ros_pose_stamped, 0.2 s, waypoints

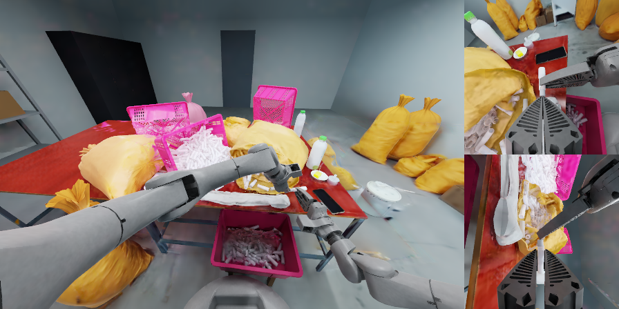R 547 -316 100, 99 14 -8, 8 1 100, 17. L 551 -264 104, 30 -51 -81, -95 -10 -29, 0. Base. Camera 46 24 659, 83 0 -55, 0 -100 0
right_pose: {position: {x: 0.5473, y: -0.3159, z: 0.1001}, orientation: {x: 0.482, y: 0.554, z: 0.512, w: 0.446}}
right_gripper: {position: 0.0173}
left_pose: {position: {x: 0.5513, y: -0.2644, z: 0.1041}, orientation: {x: 0.679, y: -0.665, z: 0.300, w: 0.082}}
left_gripper: {position: 0.0000}
base: {forward: 0.0000, left: 0.0000, turn_left: 0.000}

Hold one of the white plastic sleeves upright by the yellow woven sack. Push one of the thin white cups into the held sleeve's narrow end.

right_pose: {position: {x: 0.5473, y: -0.3160, z: 0.0999}, orientation: {x: 0.482, y: 0.554, z: 0.512, w: 0.445}}
right_gripper: {position: 0.0039}
left_pose: {position: {x: 0.5520, y: -0.2720, z: 0.1046}, orientation: {x: 0.679, y: -0.665, z: 0.300, w: 0.082}}
